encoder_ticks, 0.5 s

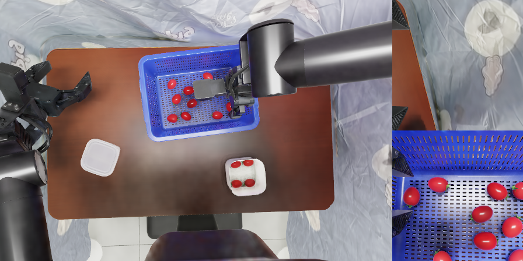R joints -69 -24 120 -95 -44 53 17, 267 -117 71, -12 -1 -99, 99 10 -12, 51. L joints 25 8 20 -104 -4 16 -35, 369 342 162, 77 -21 -60, -28 -96 -2, 103. Camera 169 23 788, 2 -3 -100, -2 -100 3
1263,1772,3417,968,1552,2650,2247,51,2334,2134,2280,866,1998,2233,1654,103

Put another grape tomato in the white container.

1279,1784,3422,1002,1564,2630,2252,51,2334,2134,2280,866,1998,2233,1654,103
